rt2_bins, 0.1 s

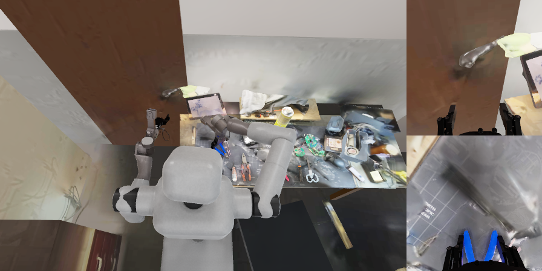R 425 -104 13, 2 1 -100, 64 -77 0, 51. L 567 236 108, 94 -14 -31, -15 -99 0, 70. Camera -164 -32 1217, 48 1 -88, 3 -100 0

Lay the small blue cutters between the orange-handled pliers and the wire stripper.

0 128 128 128 128 129 128 217 128 128 128 128 128 128 0
